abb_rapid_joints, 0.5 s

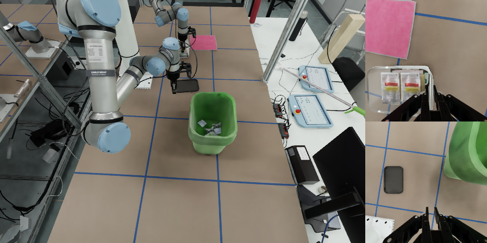R joints 37 -86 134 -99 114 54, 327 -343 205, 0 0 -100, 14 -99 0, 20. L joints -28 -112 -112 -84 -109 -81, 346 236 81, -2 8 -100, 21 -97 -9, 16. Camera 425 -1125 1021, -4 57 -82, 100 5 -1
T_ROB_R: MoveAbsJ [37.3,-86.5,134.1,-99.5,114.3,53.9], vmax, fine, tool0;
T_ROB_R: g_MoveTo 20.3;
T_ROB_L: MoveAbsJ [-28.2,-111.5,-112.2,-83.9,-108.6,-80.9], vmax, fine, tool0;
T_ROB_L: g_MoveTo 16.2;

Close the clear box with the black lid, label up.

T_ROB_L: MoveAbsJ [-29.5,-112.5,-115.9,-79.0,-109.4,-79.8], vmax, fine, tool0;
T_ROB_L: g_MoveTo 18.1;
